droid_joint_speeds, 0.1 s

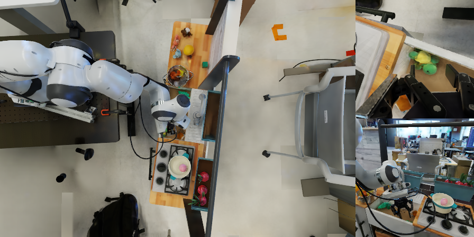R joints 0 78 -16 -72 -12 134 -6, 590 -212 -22, -29 -39 -87, -25 91 -33, 51. Camera 660 -190 1092, 0 4 -100, 100 -2 0

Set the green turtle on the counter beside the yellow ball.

[-0.04, 0.13, 0.00, 0.11, 0.00, 0.01, 0.00, 0.39]
